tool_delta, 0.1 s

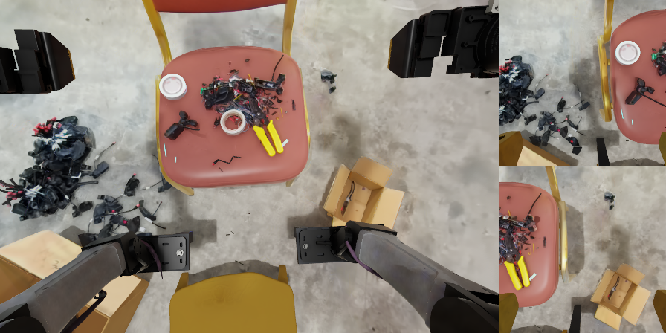R 256 285 212, -3 87 50, 100 -1 8, 94. L -288 292 188, -3 88 47, 100 2 3, 94. Camera 607, 2 98 19, 100 -2 0

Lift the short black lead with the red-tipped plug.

L494510504499499503489
